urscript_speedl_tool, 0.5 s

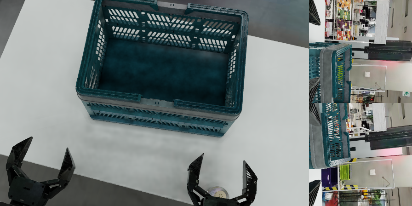R 165 860 184, 15 3 99, 99 8 -15, 94. L -252 882 225, 29 -2 96, 95 -5 -29, 94. Camera 1153, 0 94 33, 100 0 0

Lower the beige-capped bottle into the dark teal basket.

speedl(in_tool([-0.060, 0.020, -0.038, 0.11, -0.54, -0.12]), a=5) # right
rq_move(0) # right
speedl(in_tool([0.000, 0.000, 0.000, 0.00, 0.00, 0.00]), a=5) # left
rq_move(0) # left
